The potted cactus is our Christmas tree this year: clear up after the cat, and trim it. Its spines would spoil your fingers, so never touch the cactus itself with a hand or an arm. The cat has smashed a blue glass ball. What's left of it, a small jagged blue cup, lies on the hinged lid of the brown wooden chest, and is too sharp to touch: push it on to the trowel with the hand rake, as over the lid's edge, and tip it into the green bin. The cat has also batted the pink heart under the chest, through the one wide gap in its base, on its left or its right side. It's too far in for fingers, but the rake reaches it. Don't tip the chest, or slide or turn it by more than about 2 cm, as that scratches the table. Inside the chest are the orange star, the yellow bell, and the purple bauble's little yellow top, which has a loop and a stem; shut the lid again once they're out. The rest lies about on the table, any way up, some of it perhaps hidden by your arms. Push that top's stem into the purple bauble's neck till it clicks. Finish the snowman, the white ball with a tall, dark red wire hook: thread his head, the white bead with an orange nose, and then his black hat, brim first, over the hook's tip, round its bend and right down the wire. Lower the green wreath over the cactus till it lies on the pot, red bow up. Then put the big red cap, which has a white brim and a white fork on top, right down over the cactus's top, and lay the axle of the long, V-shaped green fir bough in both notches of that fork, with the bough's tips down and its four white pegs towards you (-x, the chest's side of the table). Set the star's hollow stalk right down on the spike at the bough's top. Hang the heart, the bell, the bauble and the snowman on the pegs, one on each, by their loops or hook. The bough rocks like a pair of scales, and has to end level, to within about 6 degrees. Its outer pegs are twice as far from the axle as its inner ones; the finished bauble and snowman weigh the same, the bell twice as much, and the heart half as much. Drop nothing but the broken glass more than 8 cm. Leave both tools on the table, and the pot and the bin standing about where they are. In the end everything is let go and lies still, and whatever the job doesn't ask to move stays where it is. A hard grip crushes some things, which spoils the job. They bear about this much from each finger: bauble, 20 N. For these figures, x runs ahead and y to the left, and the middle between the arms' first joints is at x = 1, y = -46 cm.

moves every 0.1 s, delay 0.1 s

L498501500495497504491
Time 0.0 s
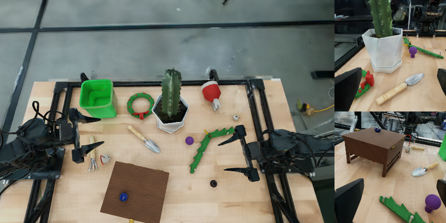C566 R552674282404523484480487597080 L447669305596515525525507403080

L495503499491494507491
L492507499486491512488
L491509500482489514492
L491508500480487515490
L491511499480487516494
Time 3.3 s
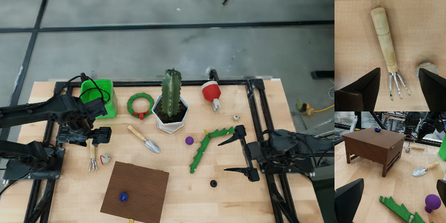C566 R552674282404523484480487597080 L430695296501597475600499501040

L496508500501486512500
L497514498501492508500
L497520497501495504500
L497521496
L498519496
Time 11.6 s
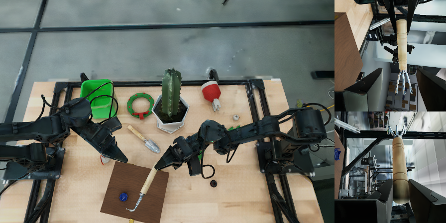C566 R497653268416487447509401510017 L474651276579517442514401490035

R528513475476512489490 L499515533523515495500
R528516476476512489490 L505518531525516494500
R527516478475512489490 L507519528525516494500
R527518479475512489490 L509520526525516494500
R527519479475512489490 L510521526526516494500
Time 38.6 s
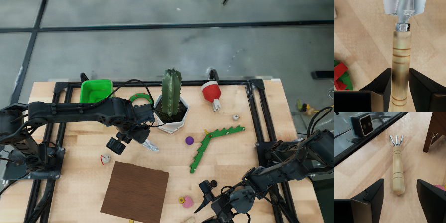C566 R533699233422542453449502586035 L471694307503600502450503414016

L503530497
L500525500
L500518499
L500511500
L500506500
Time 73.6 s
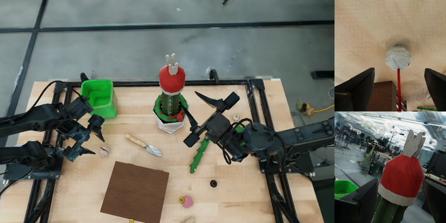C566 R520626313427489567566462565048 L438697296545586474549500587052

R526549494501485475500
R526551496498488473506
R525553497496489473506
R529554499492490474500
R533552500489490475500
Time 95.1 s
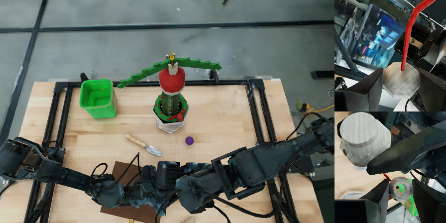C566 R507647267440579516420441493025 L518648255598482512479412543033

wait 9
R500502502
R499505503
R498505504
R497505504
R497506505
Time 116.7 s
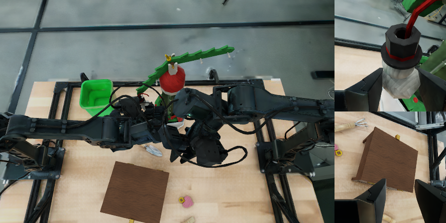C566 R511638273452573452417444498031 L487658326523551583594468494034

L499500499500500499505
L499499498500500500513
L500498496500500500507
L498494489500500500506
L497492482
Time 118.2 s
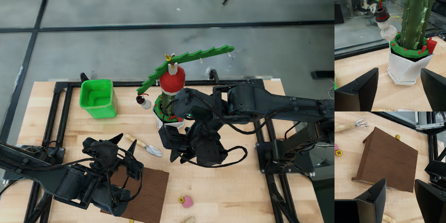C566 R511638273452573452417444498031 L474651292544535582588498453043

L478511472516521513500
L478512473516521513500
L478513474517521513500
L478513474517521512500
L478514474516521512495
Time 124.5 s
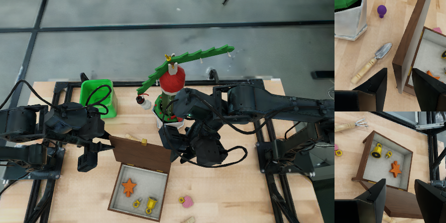C566 R511638273452573452417444498031 L461654290567575500516485402026

L482475506500499500500
L489478500499497501500
L500489485498490503505
L508496474497484504505
L518507459496478506506
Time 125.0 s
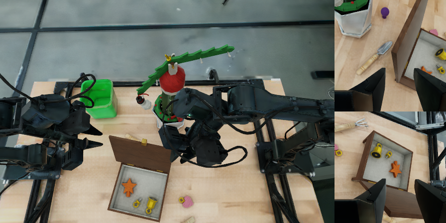C566 R511638273452573452417444498031 L456645288565576503524484404030

L524515453495474507500
L527522448495474508500
L528524452495475507500
L529526453495477506505
L530529454495477506505
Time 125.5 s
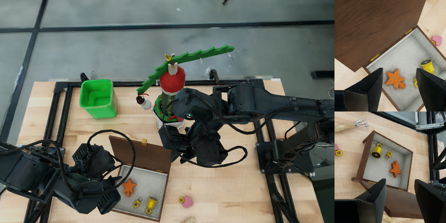C566 R511638273452573452417444498031 L470655264548585521563483424035

L530532455495478506500
L530534456495479507500
L528536464496481506500
L526538470497484505500
L519532483498490503500
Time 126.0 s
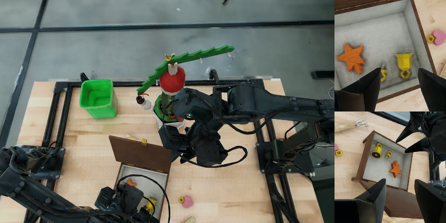C566 R511638273452573452417444498031 L485673244529591530588487453038

L513526492499495501500
L506514499
L502505499
hold
hold
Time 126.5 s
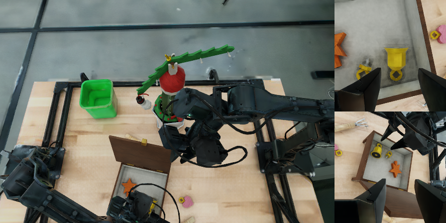C566 R511638273452573452417444498031 L489682242525592531591489460038

hold
L502508502
L505515505
L505521507499501500505
L505521506499501500505
L504519505
L504515504
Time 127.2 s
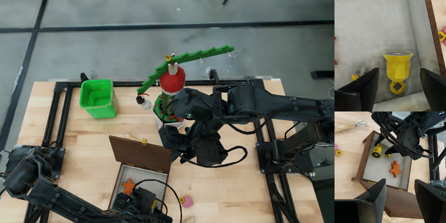C566 R511638273452573452417444498031 L491689244526592530591488459042

L503512503
L502509502
L501505501
L500503500
L500501500500500500470
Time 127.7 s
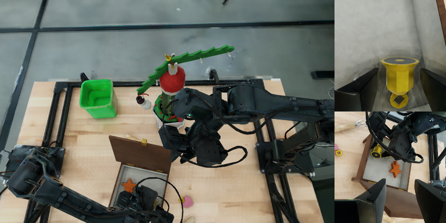C566 R511638273452573452417444498031 L492694246526592530591488459043

L500501500501500500470
L500501500500500500480
L500500500500500500487
L499500500500500500487
L499500500500500500487
L500493500
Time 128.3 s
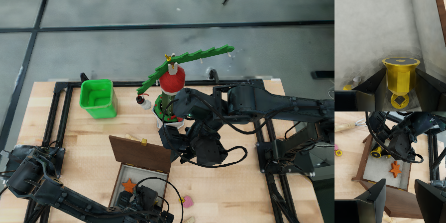C566 R511638273452573452417444498031 L492694246526592530591488459026

L500488500
L500480500
L499476500
L501478500
L500483501
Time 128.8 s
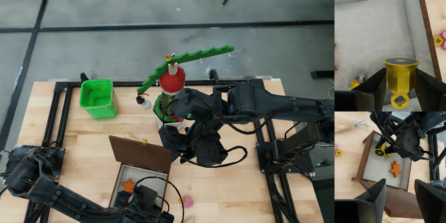C566 R511638273452573452417444498031 L492686246526592530591488459026

L500491500
L500495500
hold
hold
R500500512500503500500 L506494496503506498490
R499500524500506500500 L513488494506511497490
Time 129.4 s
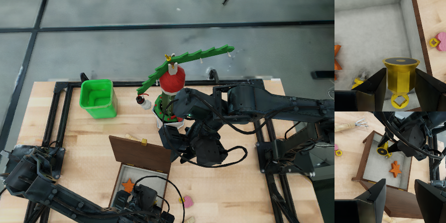C566 R511638274451573452417444498031 L493683246526592530590488459026

R499500535500509500500 L528487498510519495490
R499501538500511500500 L540489503511524495490
R499500532500509500500 L548494510513526495490
R499500524500507500500 L550497511514526496490
R499500512 L549504510515526497490
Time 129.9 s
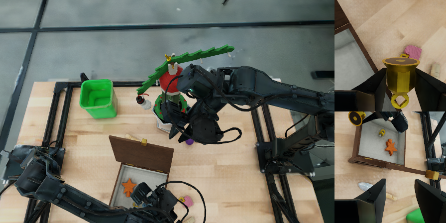C566 R510638289444573460418443511031 L510679247544584532568492427026

R500501504 L547510511516526499490
L543514510515526502490
L540517510515526504490
L529514505512525505490
L519513501508524507490
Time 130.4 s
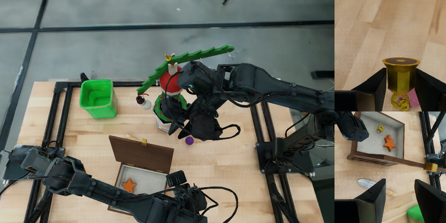C566 R510638291444573461418443512031 L531685253555578528528515405026

L501506495501522509490
L488503491496521510490
L482503496491515511490
L483504503488509512490
L491513518486501512490
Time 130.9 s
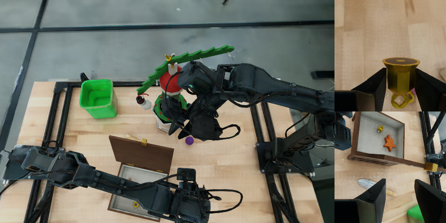C566 R510638291444573461418444512031 L529689251548587505493510401026

L498520526485496511490
L502526524489495507490
L502530516493496504490
L501529506498498502490
L501526502
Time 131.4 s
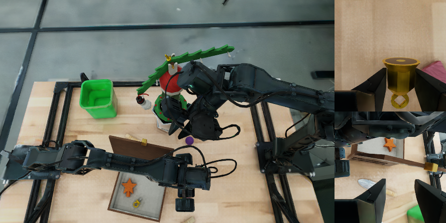C566 R510638291444573461418444512031 L527700261537592491498491400026

L501517499
L500513500
L500507500
L500502500
hold
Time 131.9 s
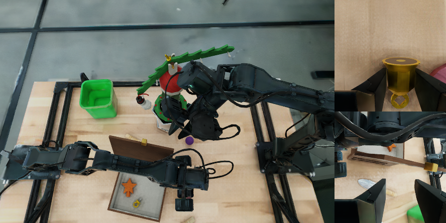C566 R510638291444573461418444512031 L527707261537593491498490400026

hold
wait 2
L500500500500500500514
hold
L500499500500500500517
L500498500500500500508
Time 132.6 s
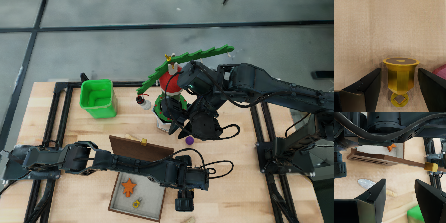C566 R510638291444573461418444512031 L528707261537593491499490400039

L500491499
L499485500
L499474501
L499465501
L497469499503506499500
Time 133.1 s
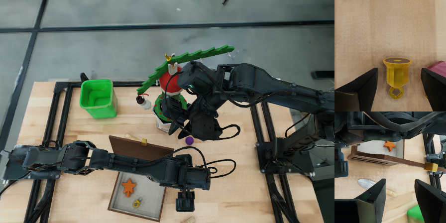C566 R510638291444573461418444512031 L527699261537593491498490400045

L496478497505512497500
L493484496510520496500
L490485497513524495500
L485485497513527497500
L482485496512528500500
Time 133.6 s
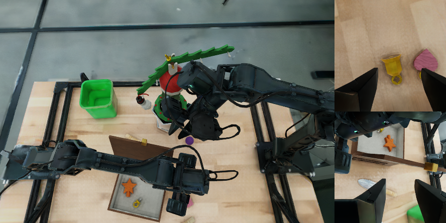C566 R510638291444573461418444512031 L524688259539592492470505405045

L477485496510529503500
L473486496509529505500
L471487496507529507500
L470488497506529507500
R503505499499505497500 L470490498504530506500
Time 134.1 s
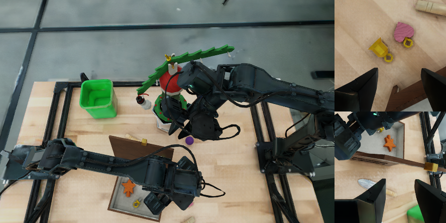C566 R510638291444573461418444512031 L513681257527595488427513432045

R506511497498511494500 L470492499504530505500
R510521491495519491507 L470498502505530504500
R511528487494524489507 L471500504505530503500
R512532484493526487507 L472504505504531501500
R512532484494527487500 L472507507504531500500
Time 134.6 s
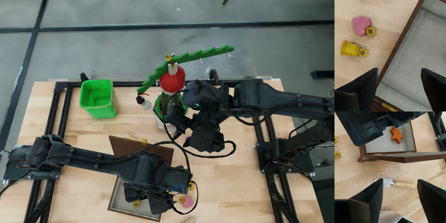C566 R514647287445579472418456538038 L498678257513598484403509479045

R512533483494527487500 L472509509505531500500
R511533482494527487500 L472509508505530499500
R511534481494527487505 L470505508507530500500
R511534480494527487505 L469503507508530501500
R511536480494527487505 L470498506509527501500
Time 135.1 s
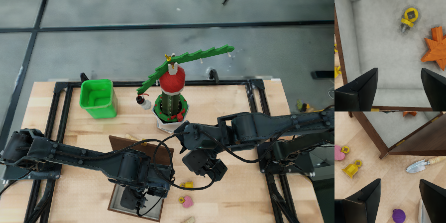C566 R521663278455589490438478575043 L484681260505599487406509532045

R511537479494527487500 L471497505509523502500
R510538479494527487500 L478501504508516502500
R510539478494527486500 L484506504506511502500
R509540478494525487500 L493505503503505501500
R508540478495523488500 L498502501
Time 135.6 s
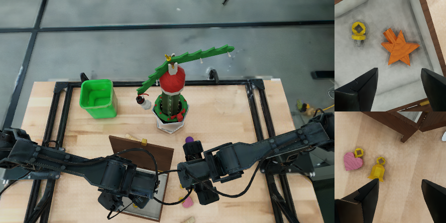C566 R526681267474596498477496597046 L473681261499600499420500560045

R504533483497517492500
R502527487498511495500
R500515494499505497500
R500505498
hold
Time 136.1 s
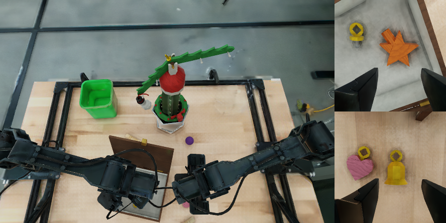C566 R528694261484599500499500600046 L473682261499600499421500561045

hold
hold
R500510499 L499509501
R498518498 L499518500
R498524498 L499523500
R497524500 L500523500499501500500
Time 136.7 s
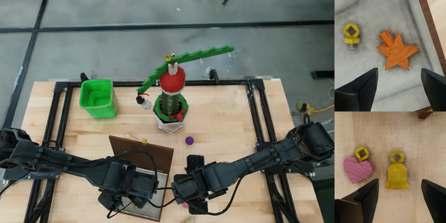C566 R528698261484599500499500600046 L472686262499600499421500561045

R498520499 L501520500
R498516500 L500517499
R498512500 L500513500
R499511500 L500510499
R500506501 L500505499
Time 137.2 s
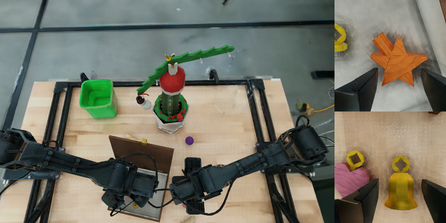C566 R527707261484599500499500600046 L472695262500600498421501561045

R500502501 L500502499
R500501500500499500467 L500500500500500500476
R499499499499499500467 L501499499500500500476
R501500500500500500478 L500500499500500500485
R500500500500500500489 L500499499499500500490
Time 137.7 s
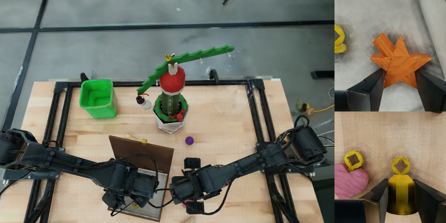C566 R527708260484599499498500600026 L472695262500600498421501562031

R501500500500500500489 L500500501500500500490
R500499500500500500489 L500500500500500500490
R501494501 L500494499
R500488501 L500488500
R500480500 L500480500
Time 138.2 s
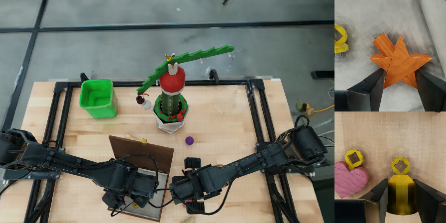C566 R527706261485599500498500600026 L472694262500600498421501561031

R500476499 L499477500
R500478500 L500478500
R499482500 L500482501
R500491500 L501490500
R500496500 L500497500
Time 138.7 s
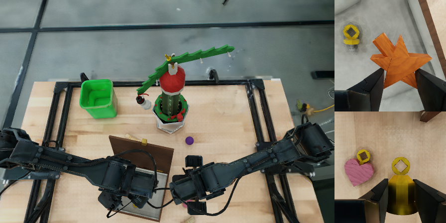C566 R527697261485599500498500600026 L472685262499600498421501561031

hold
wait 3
R498486505501499505490
R497472510503497510490
R496458519508497519490
R497451525511496525490
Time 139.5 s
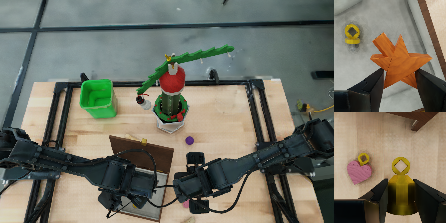C566 R526689263475597501496498600026 L472684262500600498421501561031

R498450529513498527490
R498453530514499527490
R499454530516502527490
R500454530516504526490
R502454531516507525490
